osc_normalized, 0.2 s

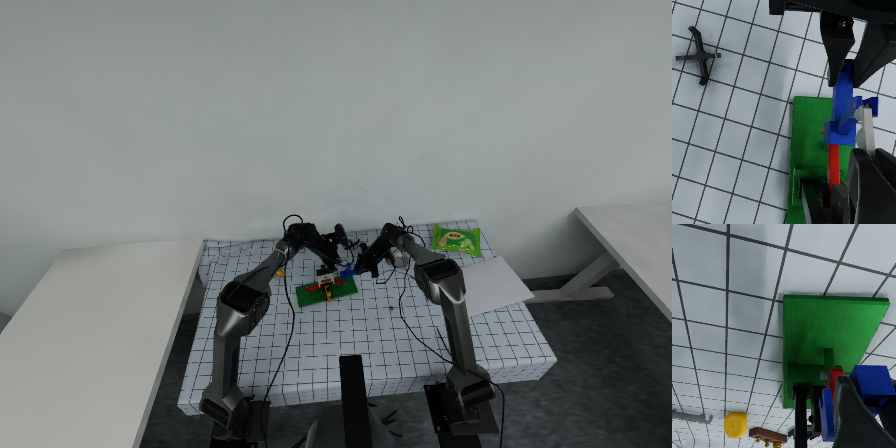R 426 -79 102, -8 49 -87, -98 -20 -3, 16. L 416 0 193, 12 -44 -89, -97 -24 -1, 5. Camera -113 7 984, 66 -1 -75, -5 -100 -3

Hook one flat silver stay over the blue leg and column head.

[0.000, 0.000, 0.000, 0.000, 0.000, 0.000, 1.00, -0.004, -0.002, -0.001, 0.003, 0.004, -0.003, 1.00]
